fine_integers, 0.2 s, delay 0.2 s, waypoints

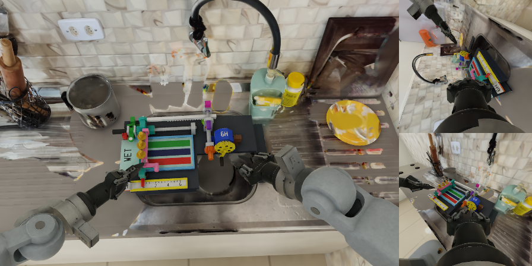R 465 -177 176, 57 46 -68, 62 -78 -1, 26. L 465 84 161, 68 -66 -33, -24 23 -94, 0. Camera 126 -62 952, 48 -2 -88, -4 -100 0
46470,-17685,17550,-25050,-8702,-10821,2555,46506,8420,16079,-8788,20704,-14704,0

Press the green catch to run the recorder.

46452,-17703,17557,-25045,-8604,-10790,2572,47870,10486,17992,-8760,20689,-14719,0
